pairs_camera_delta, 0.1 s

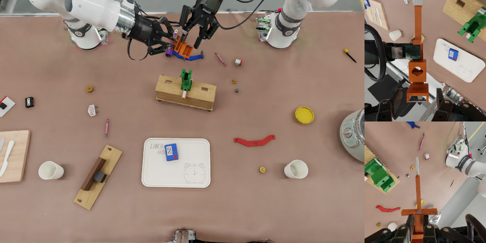R -24 -275 803, 79 14 59, 42 -83 -36, 14. L 26 -260 755, -44 82 38, 78 13 62, 52. Camera 1050, -2 -33 -94

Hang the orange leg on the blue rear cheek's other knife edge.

R: position x=+1 y=+1 z=+1 rotation rx=+0.1 ry=-0.1 rz=-0.1 grip=-14 | L: position x=-3 y=+3 z=-3 rotation rx=-1.2 ry=+0.2 rz=+0.1
